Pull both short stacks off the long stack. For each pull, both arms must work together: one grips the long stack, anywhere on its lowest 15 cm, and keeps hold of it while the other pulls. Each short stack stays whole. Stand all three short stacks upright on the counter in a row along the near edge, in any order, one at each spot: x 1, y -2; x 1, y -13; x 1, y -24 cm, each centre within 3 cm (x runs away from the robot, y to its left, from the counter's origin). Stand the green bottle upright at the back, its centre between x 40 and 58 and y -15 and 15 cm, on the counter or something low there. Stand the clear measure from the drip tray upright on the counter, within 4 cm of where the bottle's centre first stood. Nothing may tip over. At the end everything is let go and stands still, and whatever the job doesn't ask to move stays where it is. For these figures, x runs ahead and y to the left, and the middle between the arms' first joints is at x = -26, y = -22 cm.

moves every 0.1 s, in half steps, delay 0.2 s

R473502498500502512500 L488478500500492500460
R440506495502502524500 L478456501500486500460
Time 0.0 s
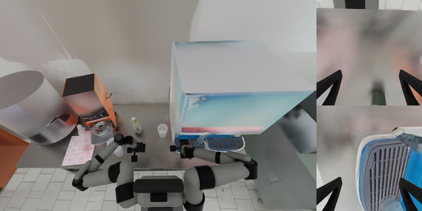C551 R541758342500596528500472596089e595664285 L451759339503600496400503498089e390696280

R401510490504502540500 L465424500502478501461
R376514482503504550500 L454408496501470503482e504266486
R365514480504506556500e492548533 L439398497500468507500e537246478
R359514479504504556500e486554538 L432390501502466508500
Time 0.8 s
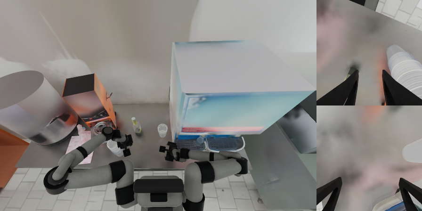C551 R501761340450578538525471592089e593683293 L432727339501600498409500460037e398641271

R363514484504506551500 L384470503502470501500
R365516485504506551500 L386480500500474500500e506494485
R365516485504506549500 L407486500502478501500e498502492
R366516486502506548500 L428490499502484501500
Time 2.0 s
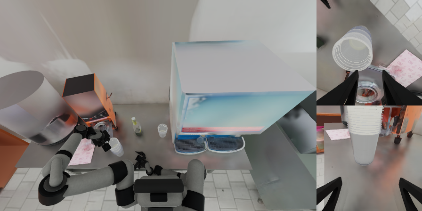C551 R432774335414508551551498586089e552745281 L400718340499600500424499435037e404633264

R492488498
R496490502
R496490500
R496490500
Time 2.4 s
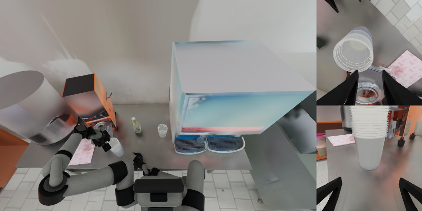C551 R430774333414508550551500586089e547747278 L400718340499600500424499436037e404633264

R496492500
R497494501
R498494499
R498496499
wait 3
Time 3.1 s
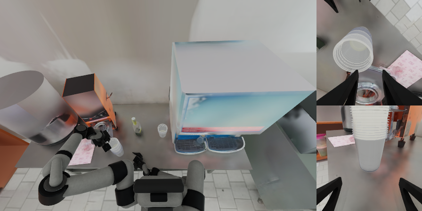C551 R430774333414507550550500586089e546747278 L400718340499600500424499436037e403633265

R478496513 L497522501
R457494526 L497544501
R422492545e415512503 L496570502
R406494556e392506506 L499584502
R410496549 L503574499
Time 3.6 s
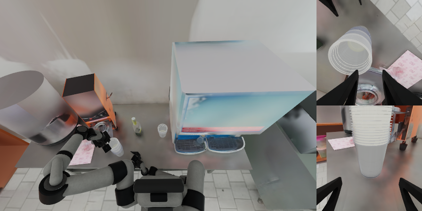C551 R423772338413506550550498587089e539747280 L399724340498600501423499436037e402636266

R422498533 L504556500
R462504524e453490516 L501526503e491514507
R473504519 L500508504
R467504516
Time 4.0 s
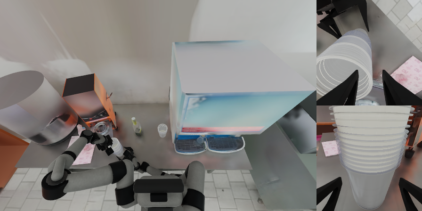C551 R408772347414506550550499586089e524747283 L399736340499600500423499436037e399640269

R477506512498500499460 L498500503
R491496507499502502460 L496498502
R500504500499500502460 L496498502
R501506498500500500460 L496498502
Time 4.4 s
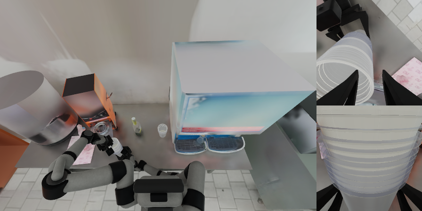C551 R405772348414506550550499587071e519745285 L399736340500600500423500436037e398641269

R500502500500500500460
R500504500498502499460
L500500500500500500462
L500500500500500500462
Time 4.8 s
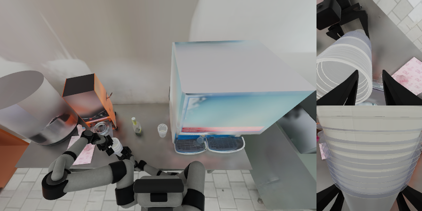C551 R405772348414506550550500587071e519745285 L399736340500600500424500436031e398641269

L500500500500500500476
hold
hold
hold
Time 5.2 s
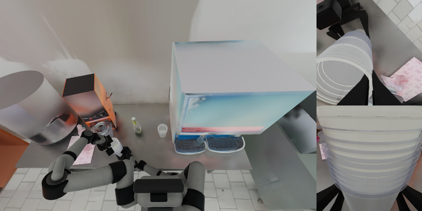C551 R404772348414506550550500587071e519745285 L399736340500600500424500435004e399640268

L500484500
L500468500
L500432500
L502404501
L499386502
L497384501
L496404500
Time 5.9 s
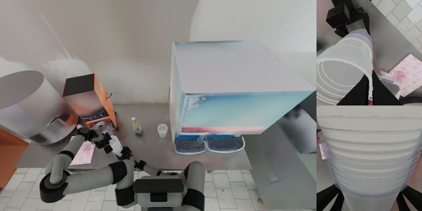C551 R404772348414506550550500587071e519745285 L400721340500600499423500436004e402635266

L497426501
L499462497
L501484498
L501498498
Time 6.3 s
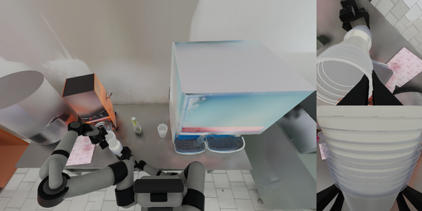C551 R404772348414506550550500586071e518745285 L399706340499600500424500435004e406630263

hold
L501498498
L501496498
hold
hold
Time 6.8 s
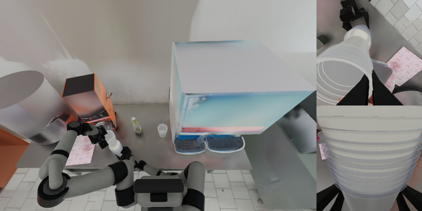C551 R404772348414506550550500586071e518745285 L400706340500600500423500436004e406630263

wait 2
L528500496
L556500491
L599500486
L614498484502496501496
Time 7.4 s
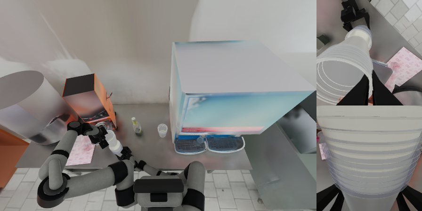C551 R404772348414506550550500586071e518745285 L407706339500600500423500436004e408628261

L627496482
L625496481
L625500481
L626504479e397626504
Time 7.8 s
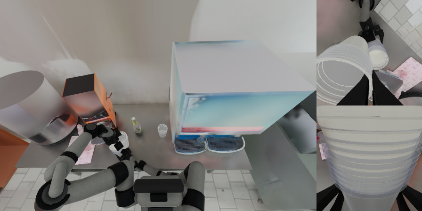C551 R404772348414506550550500586071e518745285 L431706335499600500425499434004e406631257

L638518487501502498496e412630539
L657520493506506501496e457586572
L658544492507510504496e489550598
L642564489507510504496
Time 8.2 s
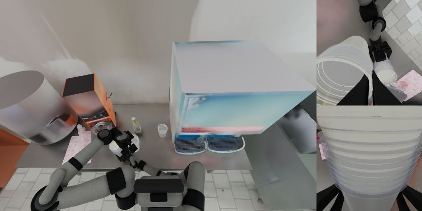C551 R404772348414506550550500586071e518745285 L449710332502600497428499430004e399642261

L613576493508506502496
L599584494505504499496
L598594488
L598594491e553544627
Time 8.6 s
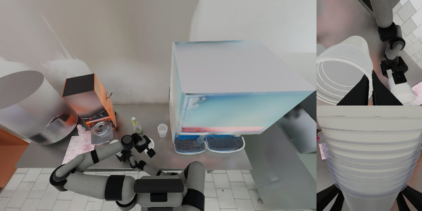C551 R404772348414506550550500586071e518745285 L474728330499600499427498432004e401652284

L594600483e568546621
L587592491
L567584498505502499496
L539590488
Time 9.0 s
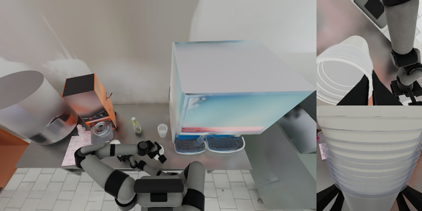C551 R404772348414506550550500586071e518745285 L489744328499600500426499432004e409661302

L516568496
L509548501
L506522501
L504508500e507496504
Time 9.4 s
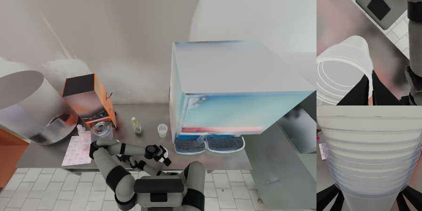C551 R404772348414506550550500586071e518745285 L493758327499600499426498432004e415669311

Le506492501
hold
hold
hold
